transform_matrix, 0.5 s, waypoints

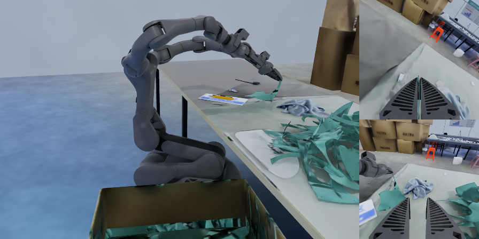R 376 -8 318, 68 48 -55, 61 -79 7, 41. L 541 380 153, 74 31 -59, 63 -62 46, 3. Base. Camera 322 -1764 619, -20 92 -34, 98 21 0
right matrix: 0.400 0.609 0.684 0.376 0.386 -0.790 0.477 -0.008 0.831 0.073 -0.551 0.318; gripper: 0.041
left matrix: 0.223 0.632 0.742 0.541 0.718 -0.622 0.313 0.380 0.659 0.463 -0.593 0.153; gripper: 0.003
base: 0.000 0.000 0.000

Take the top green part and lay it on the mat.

right matrix: 0.400 0.610 0.684 0.376 0.387 -0.789 0.478 -0.008 0.831 0.073 -0.552 0.318; gripper: 0.043
left matrix: 0.226 0.633 0.740 0.541 0.717 -0.622 0.313 0.379 0.659 0.460 -0.595 0.142; gripper: 0.000
